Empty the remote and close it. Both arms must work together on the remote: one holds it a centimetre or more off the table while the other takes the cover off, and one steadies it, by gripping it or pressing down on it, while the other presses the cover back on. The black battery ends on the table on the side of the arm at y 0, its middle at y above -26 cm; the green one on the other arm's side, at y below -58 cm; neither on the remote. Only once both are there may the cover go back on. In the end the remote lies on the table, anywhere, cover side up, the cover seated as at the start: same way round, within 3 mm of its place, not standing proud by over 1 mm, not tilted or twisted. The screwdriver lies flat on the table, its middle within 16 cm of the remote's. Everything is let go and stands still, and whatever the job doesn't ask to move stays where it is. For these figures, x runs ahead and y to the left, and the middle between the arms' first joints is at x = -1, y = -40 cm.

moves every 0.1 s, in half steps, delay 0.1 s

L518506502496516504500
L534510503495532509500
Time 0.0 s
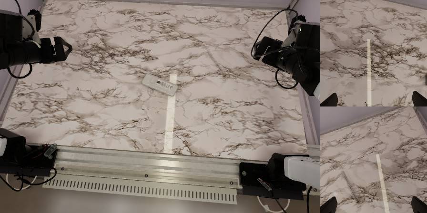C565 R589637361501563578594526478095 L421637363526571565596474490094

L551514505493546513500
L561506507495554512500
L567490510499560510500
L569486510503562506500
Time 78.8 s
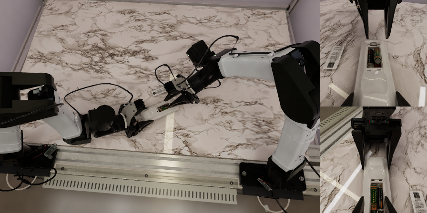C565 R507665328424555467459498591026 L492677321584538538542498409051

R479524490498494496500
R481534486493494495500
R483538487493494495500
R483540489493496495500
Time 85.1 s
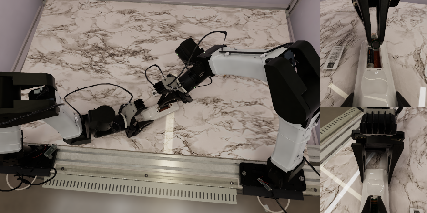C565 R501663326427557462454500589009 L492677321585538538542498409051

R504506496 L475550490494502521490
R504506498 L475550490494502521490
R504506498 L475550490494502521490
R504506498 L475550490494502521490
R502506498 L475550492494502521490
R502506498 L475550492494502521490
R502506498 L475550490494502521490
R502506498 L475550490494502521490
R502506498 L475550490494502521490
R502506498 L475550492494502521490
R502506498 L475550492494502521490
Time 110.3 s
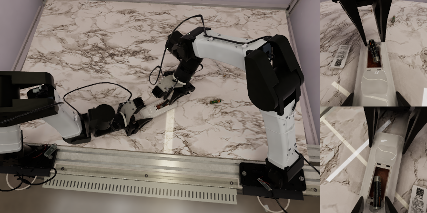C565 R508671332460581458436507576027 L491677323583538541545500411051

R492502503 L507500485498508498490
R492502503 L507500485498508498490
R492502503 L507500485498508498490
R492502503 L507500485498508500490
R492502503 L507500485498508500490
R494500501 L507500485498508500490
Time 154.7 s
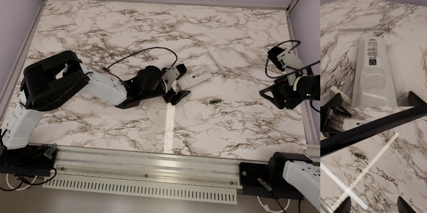C565 R577631323467582546582501558059 L522677352581543539544499410084

L451376486503494492500
L450342484505496488500
L476344496510496479500
L499354508514496473500
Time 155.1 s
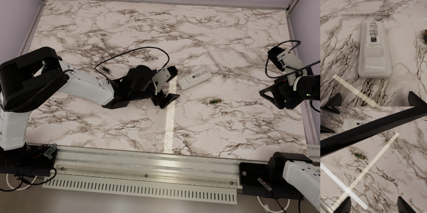C565 R577631323467582546582501558059 L512672348577552538545499411084

L497348506515496471500
L496374504514496475500
L501374508514496473500
L515368515517496466500
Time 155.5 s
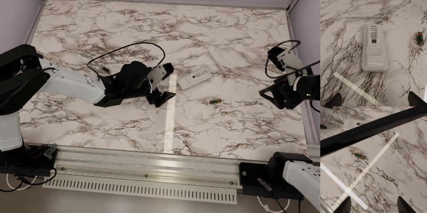C565 R577631323467582546582501558059 L509668346576553537545498411084

L518384516517496468500
L518392516515496471500
L518390516515496469500
L518394516515496471500
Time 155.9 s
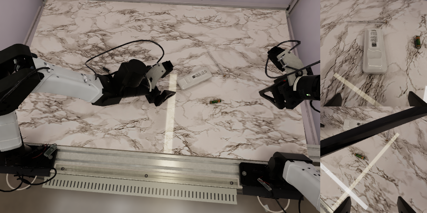C565 R577631323467582546582501558059 L509665346577551538545498411084

L517406515516498472500
L515432513512498479500
L513462509509500485500
L509484505505500491500
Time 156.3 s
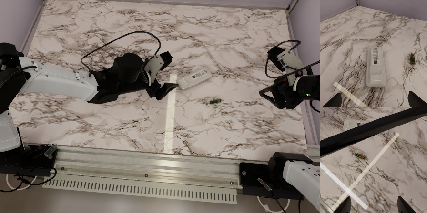C565 R577631323467582546582501558059 L511654348581541541546498411084

L506494503
hold
L502506500
L500510500
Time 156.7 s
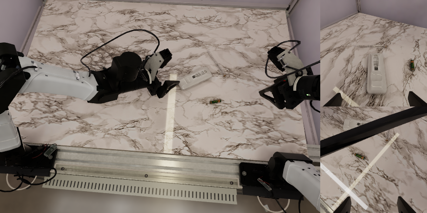C565 R577631323467582546582501558059 L512652349583537542546498411084

L500512498
L500512498
L500512498
L500512498
L500512500
L500512498
L500512498
L500508500
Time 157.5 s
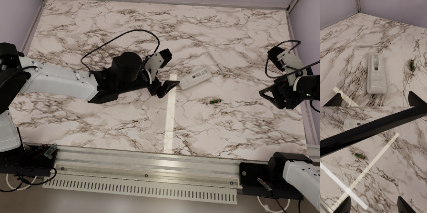C565 R577631323467582546582501558059 L512652349582538542546498411084

L500506498
L500502498
hold
hold
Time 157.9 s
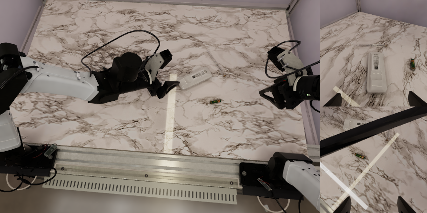C565 R577631323466582546581501558059 L512653349582538542546498411084

hold
hold
hold
hold
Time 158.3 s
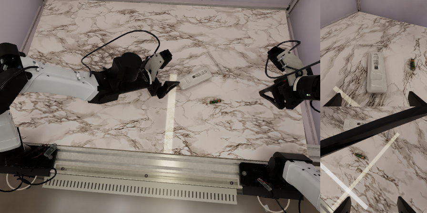C565 R577631323466582546581501558059 L512653349582538542546498411084

hold
hold
hold
hold
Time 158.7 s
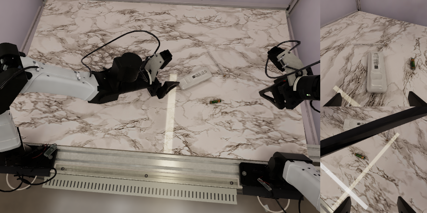C565 R577631323466582546581501558059 L512654349582539542546498411084

hold
hold
hold
hold
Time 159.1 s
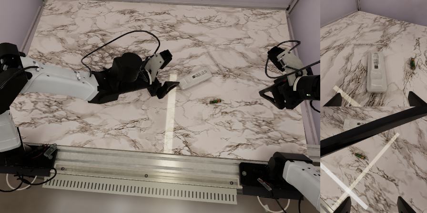C565 R577631323466582546581501558059 L512654349582539542546498411084

done
